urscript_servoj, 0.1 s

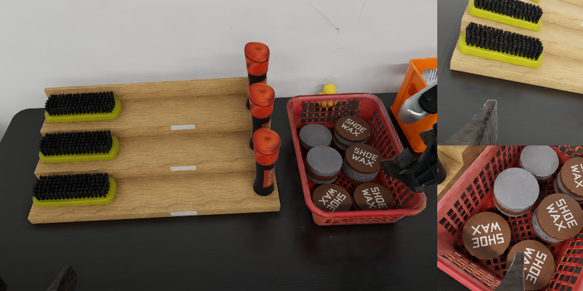R joints 6 73 -46 23 29 -45, 331 -227 158, 59 24 -77, 52 -85 13, 75. L joints -3 0 2 -7 20 -12, 177 280 128, 94 -12 -33, -3 -96 27, 100. Camera 0 34 569, 66 2 -75, -3 -100 -4
servoj([0.0993, 1.2809, -0.8061, 0.3975, 0.5111, -0.7859]) # right
rq_move(64) # right
servoj([-0.0599, -0.0006, 0.0286, -0.1255, 0.3502, -0.2088]) # left
rq_move(0) # left

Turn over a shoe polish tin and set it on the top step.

servoj([0.1592, 1.4621, -0.9861, 0.3417, 0.6144, -0.8160]) # right
rq_move(66) # right
